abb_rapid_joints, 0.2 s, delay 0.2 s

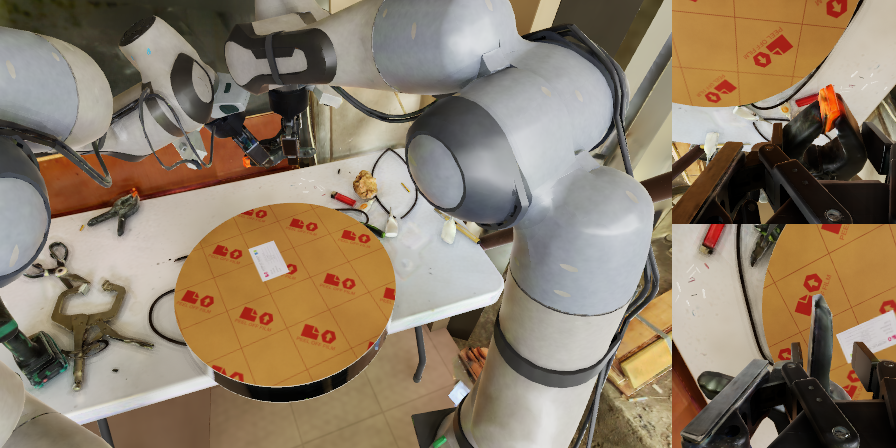R joints 47 10 -23 -103 5 113 -59, 550 -49 296, 0 0 -100, -99 16 0, 44. L joints -35 1 13 -122 -32 140 66, 560 20 291, 19 -43 -88, 91 41 0, 62. Camera -187 -10 865, 67 -12 -73, -17 -99 0
T_ROB_R: MoveAbsJ [46.9,10.2,-23.4,-103.0,4.8,112.6,-59.0], vmax, fine, tool0;
T_ROB_R: g_MoveTo 44.0;
T_ROB_L: MoveAbsJ [-34.9,1.2,13.0,-121.6,-32.1,140.0,65.6], vmax, fine, tool0;
T_ROB_L: g_MoveTo 62.4;

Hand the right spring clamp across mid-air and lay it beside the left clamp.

T_ROB_R: MoveAbsJ [46.4,7.9,-24.1,-105.4,3.9,112.7,-60.4], vmax, fine, tool0;
T_ROB_R: g_MoveTo 44.2;
T_ROB_L: MoveAbsJ [-34.1,-0.4,13.3,-125.9,-33.4,141.7,68.5], vmax, fine, tool0;
T_ROB_L: g_MoveTo 22.1;
